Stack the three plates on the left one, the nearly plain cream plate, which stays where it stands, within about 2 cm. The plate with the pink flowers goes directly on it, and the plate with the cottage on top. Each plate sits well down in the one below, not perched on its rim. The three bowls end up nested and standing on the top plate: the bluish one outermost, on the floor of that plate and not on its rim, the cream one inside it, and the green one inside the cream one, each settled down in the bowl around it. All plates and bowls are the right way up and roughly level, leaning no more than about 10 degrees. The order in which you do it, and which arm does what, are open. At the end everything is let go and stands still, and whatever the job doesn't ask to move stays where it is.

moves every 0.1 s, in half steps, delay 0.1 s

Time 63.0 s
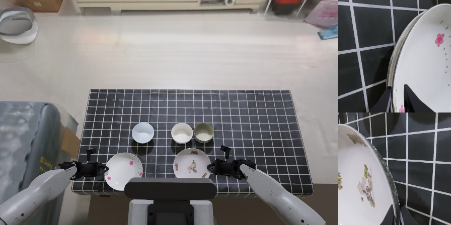C563 R541806329438575524577564499006e638740231 L416817330561577522579440490014e345715236

R439486508 L496494501
R439484510503496505495 L489488502
R434492505 L484484501
R424496503500496498495 L480478500
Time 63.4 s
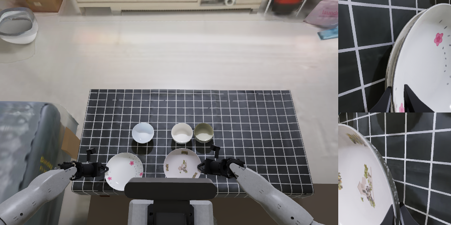C563 R529805330439576522578562501006e632748236 L415816329561576522579439490014e344713236

R436492501e474528529 L484484501
R434488503501494504495e475524532 L476484499500500502516
R435488509 L464480499500498502516
R432492514502498498495 L453474498499498504510
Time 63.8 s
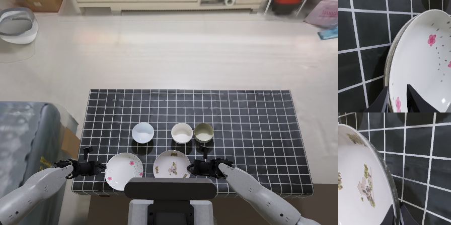C563 R518805329438576520577563503006e626753240 L413812330562575522578438490024e342708237

R436490503 L461482502
R433490496499496504495 L457482501501498504500
R431498496498494500495e462526535 L449478498
R423494507e456528544 L438476495501496504500
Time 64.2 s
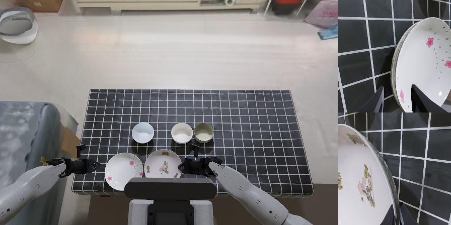C563 R505806328438577518578562504006e617760245 L406805331563574524578438491029e340697239

R442484513 L447486499500498508500
R442484513504498503495 L453490498501498506500
R434496503500496500495 L456490497
R424500503e449524540 L448490493501496504500
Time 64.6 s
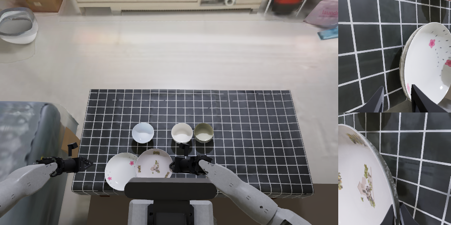C563 R495805330439577517579562505006e611764251 L399802332561574527578439491029e338687242

R434488501e468512536 L455494499501496506500
R440482506502496502495 L469494502
R439490510502496500495 L478496497
R425496509502496498495 L478496497
